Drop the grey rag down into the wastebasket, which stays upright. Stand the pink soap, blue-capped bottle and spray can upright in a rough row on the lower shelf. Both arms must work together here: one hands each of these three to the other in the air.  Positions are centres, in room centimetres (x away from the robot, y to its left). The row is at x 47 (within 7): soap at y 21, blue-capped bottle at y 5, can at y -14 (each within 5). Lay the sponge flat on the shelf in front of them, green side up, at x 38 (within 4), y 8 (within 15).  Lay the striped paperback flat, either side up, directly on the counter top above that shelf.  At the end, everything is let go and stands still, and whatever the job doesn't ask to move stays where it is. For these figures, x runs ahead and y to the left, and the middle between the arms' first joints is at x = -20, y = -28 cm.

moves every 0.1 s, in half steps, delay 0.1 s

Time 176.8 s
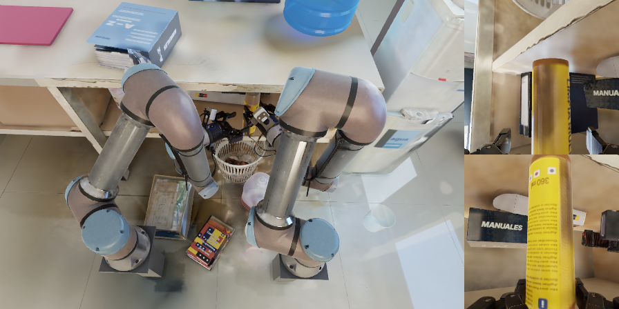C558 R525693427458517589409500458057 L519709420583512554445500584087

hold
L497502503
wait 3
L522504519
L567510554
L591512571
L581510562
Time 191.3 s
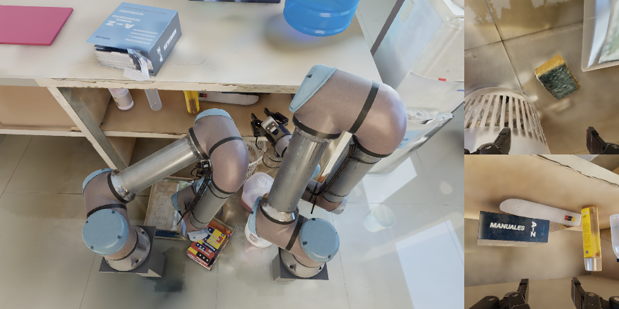C558 R531690415458517589410500457052 L483802407503578563404486522087

L447656524491440476500
L458616518494454483500
L472574511496470489500
L483542506498482494500
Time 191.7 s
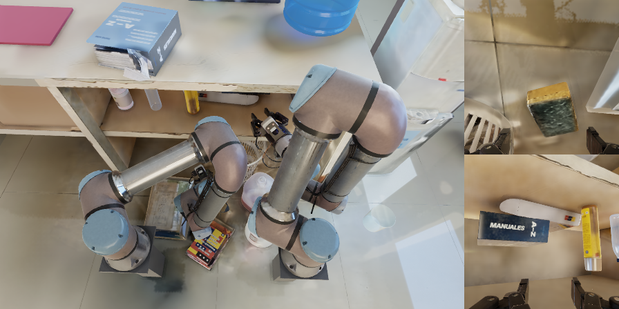C558 R531690415458517589410500457052 L476825411494581558400498492087

L491522504499490496500
L494510502
L497506503
L499502503
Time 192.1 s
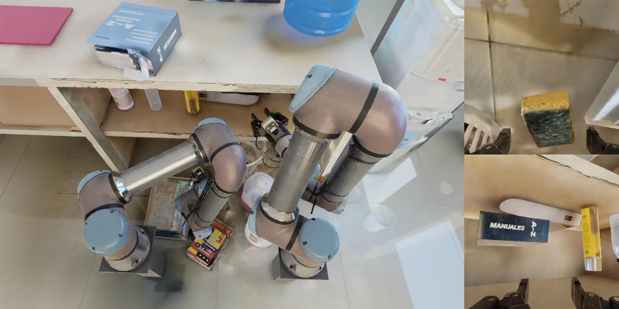C558 R531690415458517589410500457052 L475829411492582557401500487087

hold
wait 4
L501522508
L497568527500494500500
L493592533500492500500
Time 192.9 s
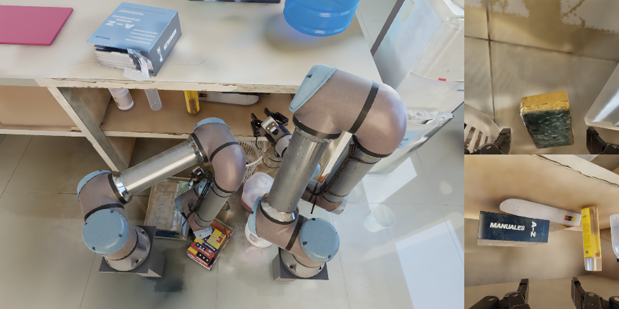C558 R531690415458517589410500457052 L474830412492582557401500486087

L492584529501492502500
L492560520
L495536510
L495518504
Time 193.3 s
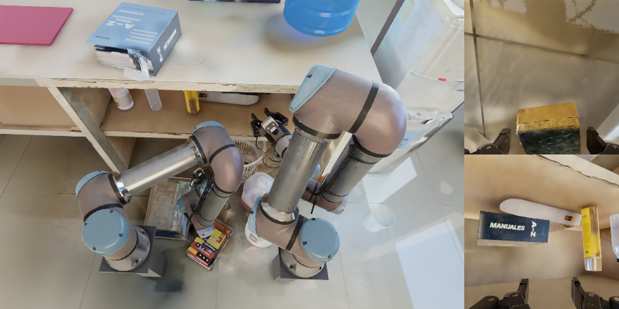C558 R531690415458517589410500457052 L474839415490582557401500483087

L496510501
L496506500
L497504499
hold
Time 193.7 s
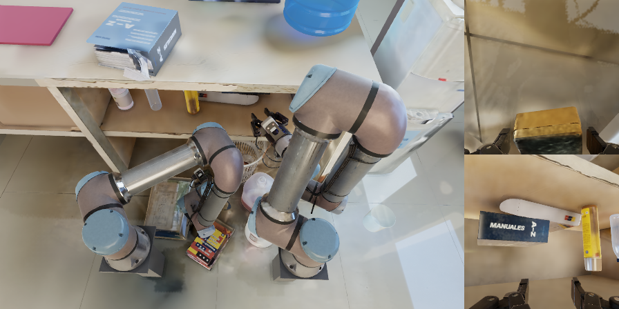C558 R531690415458517589410500457052 L474841416490582557402500482087

hold
hold
hold
L502498499499500498460
L502496499499500498460
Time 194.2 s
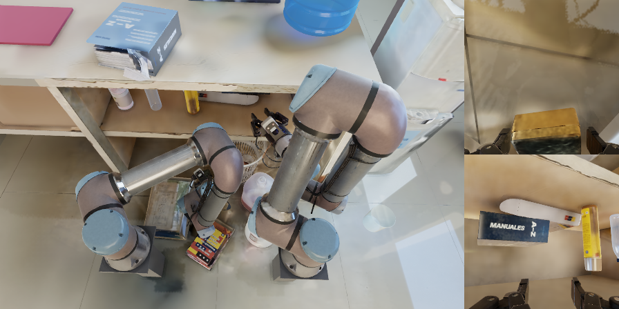C558 R531690415458517589410500457052 L473841416489582557402500482087

L502496499499500498460
hold
L503496501500500500460
L501498502500500500460
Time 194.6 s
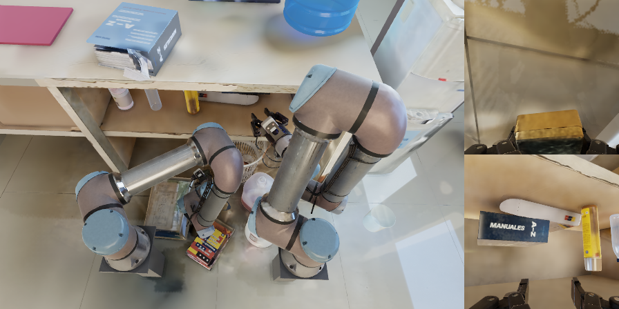C558 R531690415458517589410500457052 L473841415490582556402500482064

L501498502500500500460
L498500501500500500460
L498500501500500500460
hold
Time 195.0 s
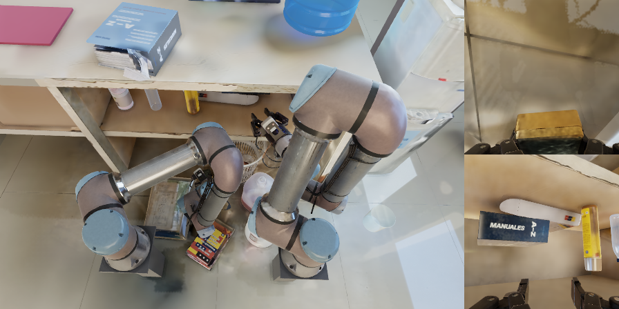C558 R531690415458517589410500457052 L474841415490582556402500482061

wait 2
L501488497499504503490
L499452492495512510490
L493400481490524519490
L483344466485538527490
L467300451481548535490
L448276434478556538490
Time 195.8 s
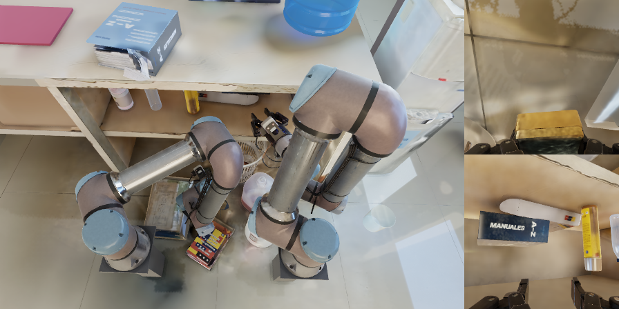C558 R531690415458517589410500457052 L473831414489583554401493491061

L431276423479558540490
L422300422479554536490
L431344434483542528490
L448396453488528519490
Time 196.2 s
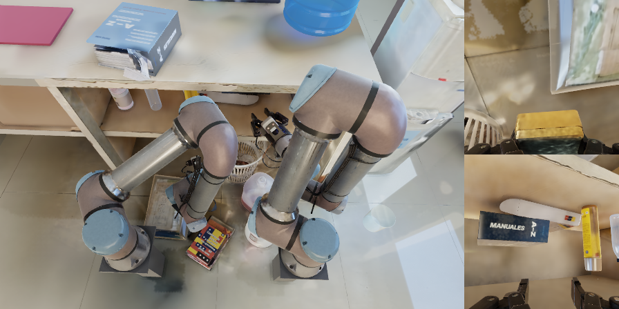C558 R531690415458517589410500457052 L466804406488586550404478515061

L468440471493516511490
L484470485496510506490
L493486492
L499494496
